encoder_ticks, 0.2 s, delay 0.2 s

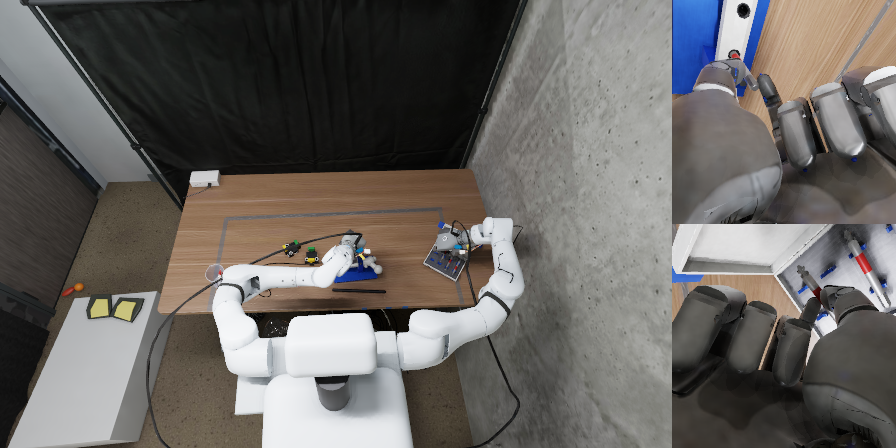R joints -1 -70 -61 -61 -105 61 -46, 493 -482 68, 20 -31 -93, -58 -80 14, 4, tips -55 -157 226, -54 -168 228, -30 -144 134, -9 -147 131, 10 -154 123. L joints -3 26 92 -119 62 47 -63, 467 -87 128, 7 26 -96, 96 -27 0, 16, tips -58 155 221, -57 179 222, -30 153 127, -9 155 123, 10 161 115. Camera -190 -2 1392, 54 -2 -84, -5 -100 -1
2041,1246,1354,1351,848,2748,1521,4,-55,-157,226,-54,-168,228,-30,-144,134,-9,-147,131,10,-154,123,2009,2340,3093,698,2750,2582,1336,16,-58,155,221,-57,179,222,-30,153,127,-9,155,123,10,161,115

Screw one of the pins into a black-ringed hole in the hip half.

2041,1246,1354,1351,848,2748,1521,1,-55,-157,227,-54,-168,228,-30,-144,134,-9,-147,131,10,-154,122,2012,2322,3100,708,2763,2607,1318,18,-58,155,221,-57,178,222,-30,153,127,-9,155,123,10,161,115
